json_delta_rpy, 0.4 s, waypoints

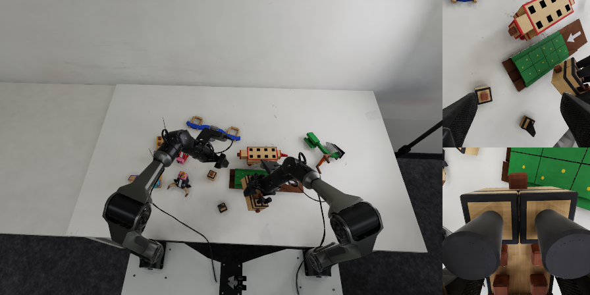R 220 -70 89, -14 51 -85, 17 -83 -53, 63. L 319 77 166, 11 -51 -85, -49 -78 40, 91. Camera -81 34 996, 48 3 -88, 4 -100 -1

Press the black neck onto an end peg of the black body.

{"right": {"position": {"x": 46.5, "y": 4.3, "z": 46.3}, "rotation": {"roll": 11.0, "pitch": 11.4, "yaw": -22.4}, "grip": 0.22}, "left": {"position": {"x": 24.0, "y": -74.0, "z": 18.4}, "rotation": {"roll": -15.4, "pitch": 19.9, "yaw": 12.0}}}
